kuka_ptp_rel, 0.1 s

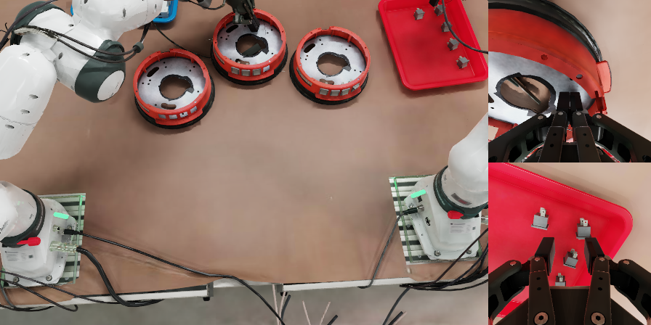R joints 11 30 -23 -106 8 130 -38, 607 -644 78, -9 -6 -99, 41 -91 2, 38. L joints -46 61 9 -60 -38 126 -92, 569 -73 48, -11 -39 -92, 94 -33 3, 0. Camera -249 8 1085, 34 -2 -94, -7 -100 0

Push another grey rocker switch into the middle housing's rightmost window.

R: PTP_REL {A1 -0.04, A2 0.25, A3 -0.39, A4 0.26, A5 0.19, A6 -0.28, A7 -0.61}
R: GRIP(37.7)
L: PTP_REL {A1 0.08, A2 0.08, A3 -0.04, A4 0.14, A5 -0.03, A6 -0.14, A7 -0.01}
L: GRIP(0.1)
